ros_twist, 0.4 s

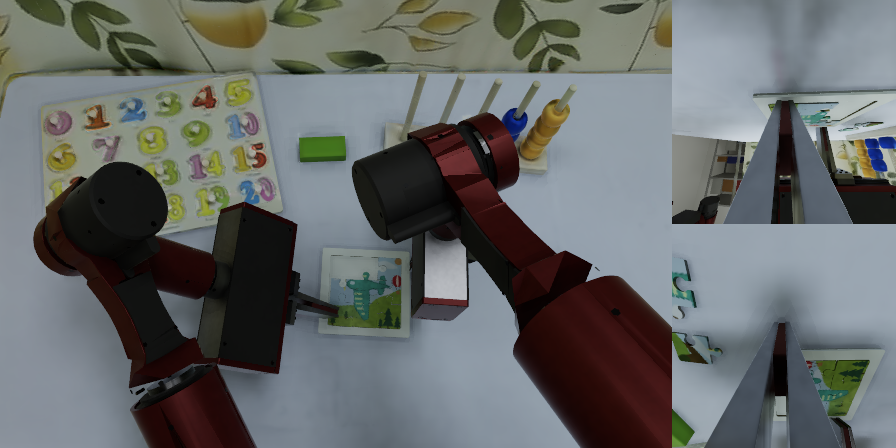R 509 -19 14, 0 -1 -100, -99 10 0, 0. L 456 99 21, -8 -71 -70, 99 -13 1, 0. Camera 327 106 655, 35 -4 -94, -4 -100 3

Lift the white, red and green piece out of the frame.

right_twist: {linear: {x: 0.012, y: 0.004, z: 0.000}, angular: {x: 0.01, y: 0.00, z: 0.00}}
right_gripper: {position: 0.000}
left_twist: {linear: {x: 0.000, y: 0.000, z: 0.000}, angular: {x: 0.00, y: 0.00, z: 0.00}}
left_gripper: {position: 0.000}
